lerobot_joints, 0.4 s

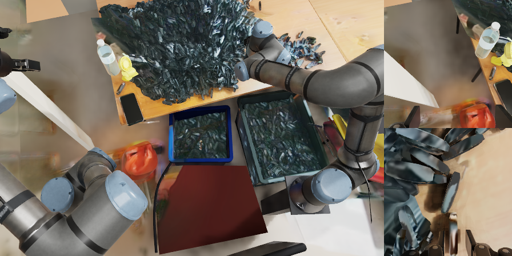R joints -60 -120 -100 -50 90 36, 598 -284 621, 0 1 -100, -11 -99 -1, 28. L joints -44 -53 -110 -85 71 42, 373 542 1021, 48 1 -88, 1 -100 -1, 88. Camera -142 19 1722, 38 -1 -92, -3 -100 0
{"right_j1.pos": -60.1, "right_j2.pos": -119.6, "right_j3.pos": -99.9, "right_j4.pos": -50.4, "right_j5.pos": 90.4, "right_j6.pos": 35.7, "right_grip.pos": 32, "left_j1.pos": -44.0, "left_j2.pos": -53.0, "left_j3.pos": -110.3, "left_j4.pos": -85.2, "left_j5.pos": 70.6, "left_j6.pos": 41.8, "left_grip.pos": 100}

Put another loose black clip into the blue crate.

{"right_j1.pos": -60.1, "right_j2.pos": -119.9, "right_j3.pos": -99.5, "right_j4.pos": -51.0, "right_j5.pos": 90.5, "right_j6.pos": 35.7, "right_grip.pos": 0, "left_j1.pos": -44.0, "left_j2.pos": -53.0, "left_j3.pos": -110.3, "left_j4.pos": -85.2, "left_j5.pos": 70.6, "left_j6.pos": 41.8, "left_grip.pos": 100}
